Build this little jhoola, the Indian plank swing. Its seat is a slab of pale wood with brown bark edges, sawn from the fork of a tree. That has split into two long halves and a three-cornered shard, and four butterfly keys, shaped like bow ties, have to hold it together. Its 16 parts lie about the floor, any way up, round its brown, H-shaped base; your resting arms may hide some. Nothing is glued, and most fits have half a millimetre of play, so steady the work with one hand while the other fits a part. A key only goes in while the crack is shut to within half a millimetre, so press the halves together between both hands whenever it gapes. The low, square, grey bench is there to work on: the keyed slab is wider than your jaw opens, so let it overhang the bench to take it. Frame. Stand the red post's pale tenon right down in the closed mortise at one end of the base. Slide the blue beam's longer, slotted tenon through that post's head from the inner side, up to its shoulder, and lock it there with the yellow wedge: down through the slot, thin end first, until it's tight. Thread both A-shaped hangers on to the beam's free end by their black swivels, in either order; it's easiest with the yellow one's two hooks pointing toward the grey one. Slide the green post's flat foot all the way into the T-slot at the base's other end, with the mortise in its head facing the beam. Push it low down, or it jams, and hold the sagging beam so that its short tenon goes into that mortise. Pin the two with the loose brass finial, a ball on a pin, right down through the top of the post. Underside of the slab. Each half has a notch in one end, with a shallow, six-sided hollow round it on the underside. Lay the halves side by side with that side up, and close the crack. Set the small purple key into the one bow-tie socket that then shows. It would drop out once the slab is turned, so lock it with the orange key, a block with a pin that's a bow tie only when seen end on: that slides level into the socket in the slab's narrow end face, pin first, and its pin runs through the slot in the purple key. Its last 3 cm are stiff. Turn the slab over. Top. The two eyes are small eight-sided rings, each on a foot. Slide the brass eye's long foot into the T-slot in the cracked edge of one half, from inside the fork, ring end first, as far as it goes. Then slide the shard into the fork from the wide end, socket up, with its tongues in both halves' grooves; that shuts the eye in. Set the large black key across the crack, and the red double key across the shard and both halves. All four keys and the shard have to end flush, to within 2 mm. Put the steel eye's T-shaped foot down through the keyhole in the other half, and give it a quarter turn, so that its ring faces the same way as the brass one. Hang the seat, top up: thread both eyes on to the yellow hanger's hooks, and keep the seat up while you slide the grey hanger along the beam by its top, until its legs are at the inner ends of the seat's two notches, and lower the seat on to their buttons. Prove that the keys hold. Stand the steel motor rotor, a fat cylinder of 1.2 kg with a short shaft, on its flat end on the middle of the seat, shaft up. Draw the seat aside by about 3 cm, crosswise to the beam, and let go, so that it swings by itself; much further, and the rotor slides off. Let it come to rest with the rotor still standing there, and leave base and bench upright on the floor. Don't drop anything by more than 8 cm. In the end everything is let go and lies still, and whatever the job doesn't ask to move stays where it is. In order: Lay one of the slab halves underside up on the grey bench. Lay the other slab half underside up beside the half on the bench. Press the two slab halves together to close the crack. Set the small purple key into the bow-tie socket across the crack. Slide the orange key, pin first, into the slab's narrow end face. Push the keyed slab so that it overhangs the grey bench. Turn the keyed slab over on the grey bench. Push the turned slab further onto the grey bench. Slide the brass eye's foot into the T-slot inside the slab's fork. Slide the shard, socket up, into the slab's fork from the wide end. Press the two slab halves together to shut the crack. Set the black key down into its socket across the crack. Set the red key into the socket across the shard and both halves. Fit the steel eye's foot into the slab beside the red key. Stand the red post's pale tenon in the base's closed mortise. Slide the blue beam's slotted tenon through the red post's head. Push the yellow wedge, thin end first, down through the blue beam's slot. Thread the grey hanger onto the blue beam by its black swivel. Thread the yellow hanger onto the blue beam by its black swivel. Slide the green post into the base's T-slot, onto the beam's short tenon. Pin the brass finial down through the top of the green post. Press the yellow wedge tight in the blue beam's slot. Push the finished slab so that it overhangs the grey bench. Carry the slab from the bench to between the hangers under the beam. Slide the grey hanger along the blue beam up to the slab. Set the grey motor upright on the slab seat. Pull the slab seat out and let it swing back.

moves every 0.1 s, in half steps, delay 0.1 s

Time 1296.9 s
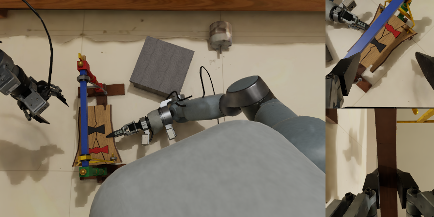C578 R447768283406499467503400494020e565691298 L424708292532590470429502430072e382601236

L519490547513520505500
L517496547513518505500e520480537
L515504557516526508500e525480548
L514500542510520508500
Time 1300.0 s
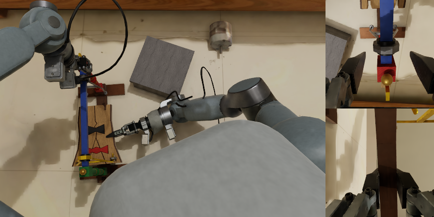C578 R447768283406499467503400494020e565692297 L435720326500600501400500492059e396595260

L494522500
L493514502
L500514500
L502516501e518488515
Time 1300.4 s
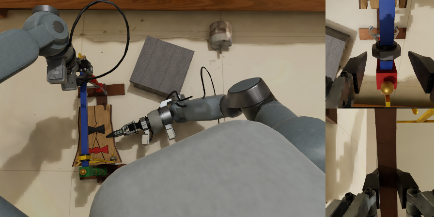C578 R447768283406499467503400494020e565692297 L434723326500600501400500492055e399594263

L502518501e523484519
L496514500
L496508500
L500504500500500500494
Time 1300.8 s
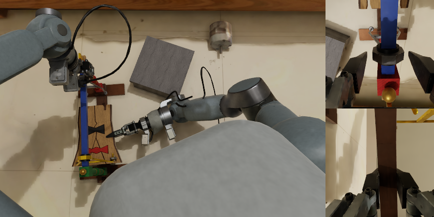C578 R447767283406499467503400494020e565692297 L435726326500600500400500492055e401592265

L500502500500500500494e511490506
Le511490506
hold
hold
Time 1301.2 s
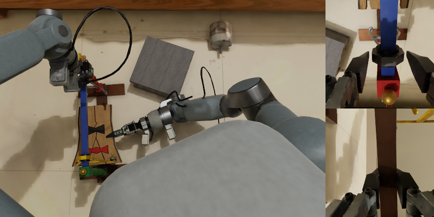C578 R447767283406499467503400494020e565692297 L434727325499600500400499492050e402592266

hold
hold
L500500500500500500460
L500500500500500500460
L502500501500500500461
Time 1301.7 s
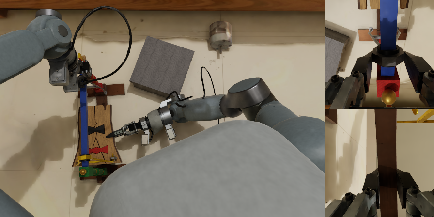C578 R447767283406499467503400494020e565692297 L434727325500600500400500492040e402591266

L500500500500500500461
L499500502500500500461
hold
hold
